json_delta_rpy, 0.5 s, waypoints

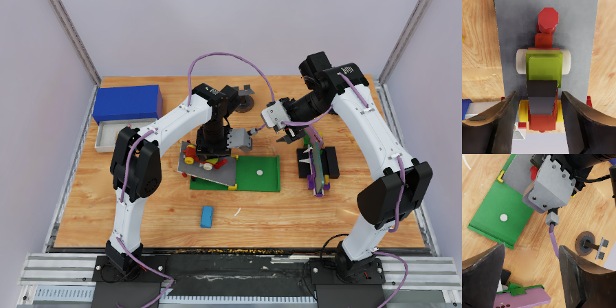R 302 -96 269, -5 71 -70, 80 45 40, 57. L 327 102 117, -1 0 -100, -100 5 1, 42. Camera -196 -4 958, 52 2 -85, 1 -100 -2

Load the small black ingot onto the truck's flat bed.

{"right": {"position": {"x": 0.1, "y": -0.1, "z": 0.1}, "rotation": {"roll": 0.0, "pitch": -0.1, "yaw": 0.0}, "grip": 0.63}, "left": {"position": {"x": -6.7, "y": 2.2, "z": 16.1}, "rotation": {"roll": 0.3, "pitch": 1.2, "yaw": -0.1}}}
